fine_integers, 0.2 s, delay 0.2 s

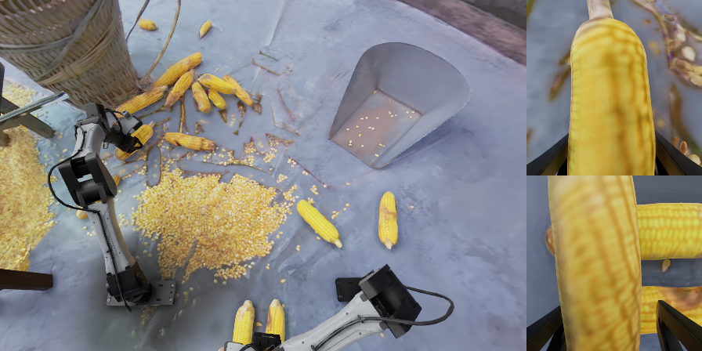R -165 -11 80, 8 14 -99, 99 -13 6, 68. L 567 489 18, 44 -22 -87, -58 -81 -9, 58. Camera -114 -7 930, 50 -2 -87, -2 -100 1
-16505,-1074,7956,-23073,-20412,-2330,6775,56690,48916,1760,28188,-9316,7769,5762

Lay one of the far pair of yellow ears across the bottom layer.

-14061,-447,14452,-23396,-19613,-2226,7254,54581,47232,8953,27926,-9905,7857,1723
